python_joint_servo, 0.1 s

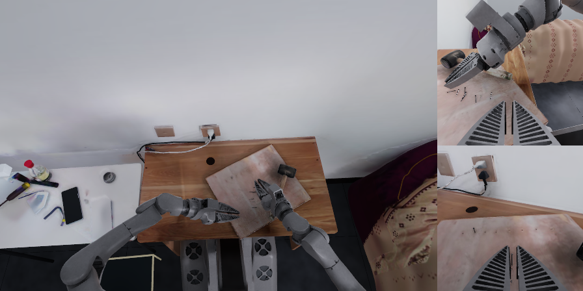R joints -100 -42 -7 -132 47 -44 -15, 539 -151 49, 79 31 -53, 36 -93 -1, 11. L joints 37 69 72 -118 -44 12 -43, 384 -33 91, -4 -84 -54, -100 5 0, 10. Camera 80 50 1302, 47 -2 -88, -6 -100 -1
right.servo_j([-1.745, -0.741, -0.130, -2.310, 0.824, -0.766, -0.263])
right.gripper.move(0.011)
left.servo_j([0.653, 1.198, 1.257, -2.054, -0.767, 0.205, -0.744])
left.gripper.move(0.010)

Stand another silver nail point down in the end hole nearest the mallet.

right.servo_j([-1.728, -0.739, -0.149, -2.294, 0.816, -0.767, -0.261])
right.gripper.move(0.012)
left.gripper.move(0.012)
